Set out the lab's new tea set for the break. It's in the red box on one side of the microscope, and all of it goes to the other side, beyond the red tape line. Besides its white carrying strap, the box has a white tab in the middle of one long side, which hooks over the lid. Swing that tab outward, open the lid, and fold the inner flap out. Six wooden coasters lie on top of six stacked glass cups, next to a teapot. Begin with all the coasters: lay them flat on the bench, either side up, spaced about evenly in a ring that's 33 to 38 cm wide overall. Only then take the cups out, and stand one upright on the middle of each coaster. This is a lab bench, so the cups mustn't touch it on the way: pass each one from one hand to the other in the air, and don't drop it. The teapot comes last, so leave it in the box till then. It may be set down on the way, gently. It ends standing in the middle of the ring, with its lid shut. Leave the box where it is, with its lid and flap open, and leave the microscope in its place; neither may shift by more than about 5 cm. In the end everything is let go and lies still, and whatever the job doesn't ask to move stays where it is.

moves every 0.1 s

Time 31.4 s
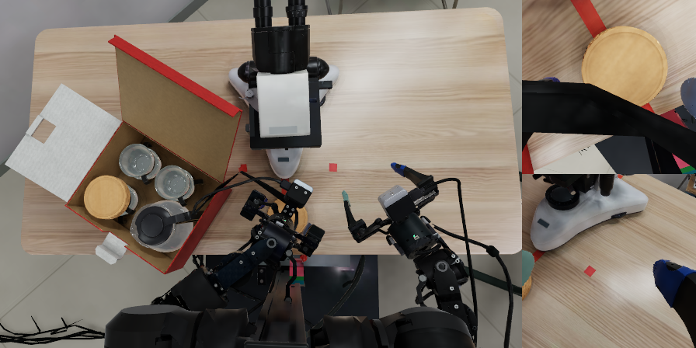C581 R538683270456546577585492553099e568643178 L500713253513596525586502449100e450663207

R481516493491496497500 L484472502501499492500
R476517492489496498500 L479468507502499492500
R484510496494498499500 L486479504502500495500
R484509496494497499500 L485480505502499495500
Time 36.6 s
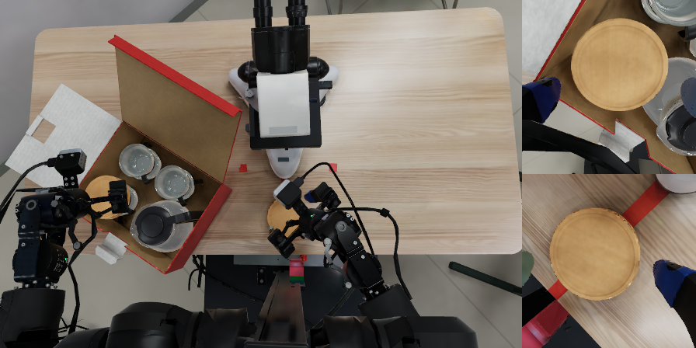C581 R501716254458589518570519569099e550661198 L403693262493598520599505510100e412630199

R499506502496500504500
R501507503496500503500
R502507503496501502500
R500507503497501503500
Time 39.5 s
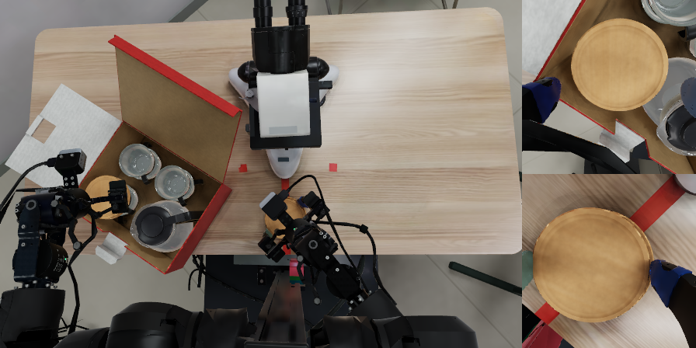C581 R498724253469590530572501570093e547661197 L403693262493598520599505510100e412630199

R499501500500499500491
R509495500500500500491
R516489498
R528489497
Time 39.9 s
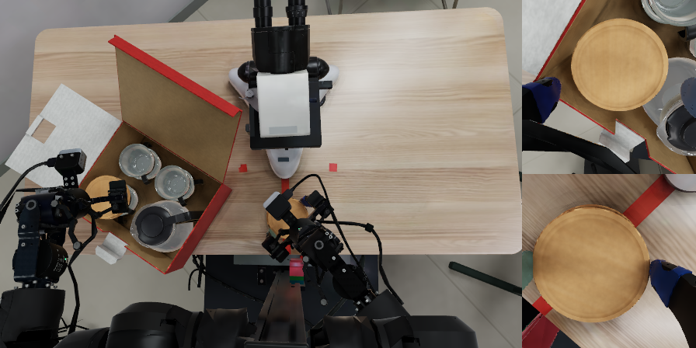C581 R501722253469590530571501570093e551660196 L403693262493598520599505510100e412630199

R535493495
R534496496
R532497497
R534499496
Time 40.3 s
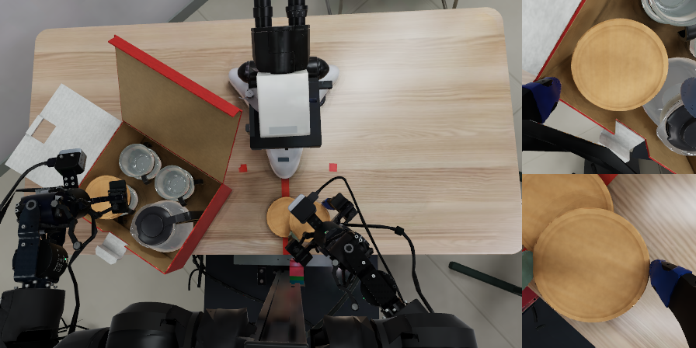C581 R514720251469590530571501570093e560656193 L403693262493598520599505510100e412630199

R540501496
R526500497
R526500497
R530501496
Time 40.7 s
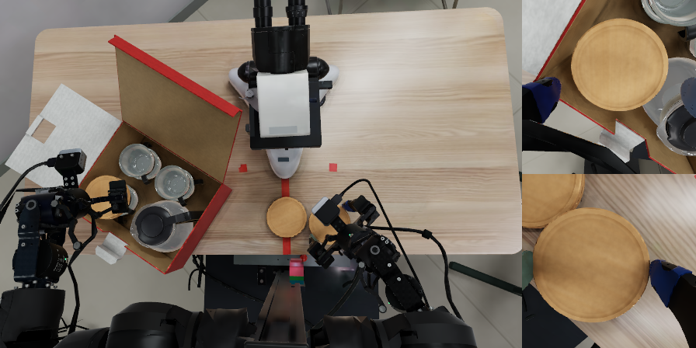C581 R525720250468590531571501570093e567652191 L403693262493598520599505510100e412630199

R541503495
R527502496
R527503495
R531503495
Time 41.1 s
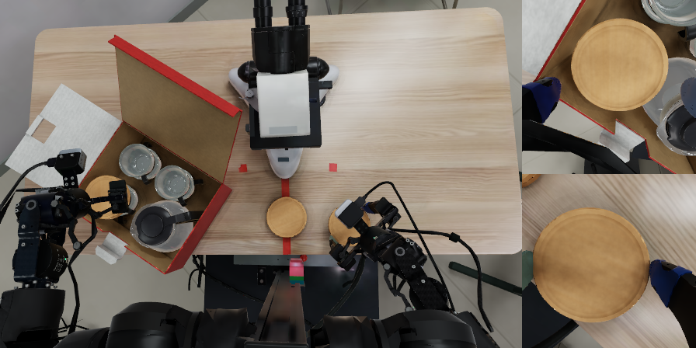C581 R537721249468589531571501570093e573647190 L403693262493598520599505510100e412630199

R542505495499501498490
R528504496
R527504496
R531504495
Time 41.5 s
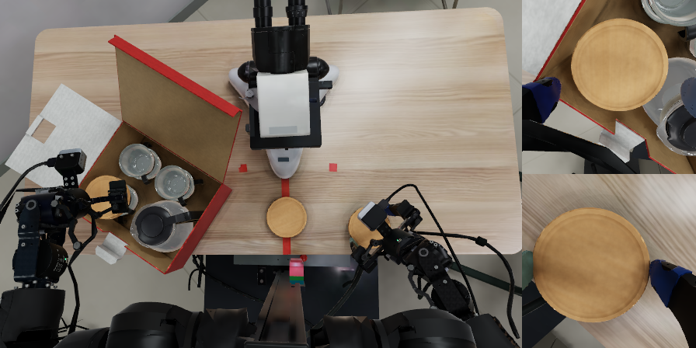C581 R548722248468590531571501570093e577643190 L403693262493598520599505510100e412630199

R543506494
R528504495
R527506495
R530508496
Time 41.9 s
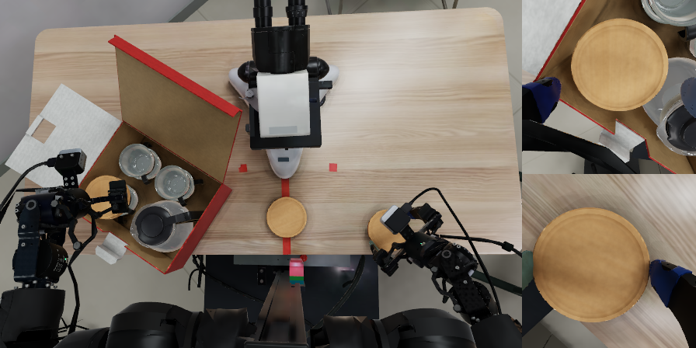C581 R559725246468590531572502570093e580640191 L403693262493598520599505510100e412630199

R534509496
R524509499
R516510500
R510507500500501499514
